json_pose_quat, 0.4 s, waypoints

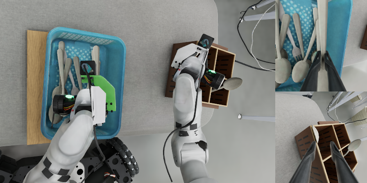R 377 -306 175, 47 -74 -48, -45 -66 60, 25. L 296 -12 122, 39 -42 -82, 0 -89 45, 7. Camera 312 193 716, -5 -47 -88, -1 -88 48
{"right": {"position": [0.377, -0.306, 0.175], "rotation": [0.394, 0.852, -0.111, 0.326], "gripper": 0.025}, "left": {"position": [0.296, -0.012, 0.122], "rotation": [0.229, 0.953, 0.047, 0.195], "gripper": 0.007}}

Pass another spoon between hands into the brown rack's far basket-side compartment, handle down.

{"right": {"position": [0.368, -0.274, 0.150], "rotation": [0.296, 0.795, 0.028, 0.528], "gripper": 0.031}, "left": {"position": [0.298, -0.069, 0.186], "rotation": [0.527, 0.819, 0.108, 0.198], "gripper": 0.000}}
